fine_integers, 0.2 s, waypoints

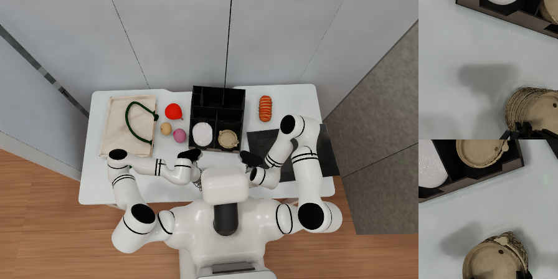R 182 -48 73, 11 27 -96, -36 -89 -29, 6. L 191 36 71, 3 -29 -96, 11 -95 29, 7. Camera -40 37 1278, 34 0 -94, -4 -100 -1
18240,-4779,7344,-27967,5461,-773,578,19129,3628,7144,28445,1579,206,734

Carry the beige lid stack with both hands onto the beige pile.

18265,-4812,7345,-27970,5457,-783,0,19153,3548,7145,28448,1473,201,0
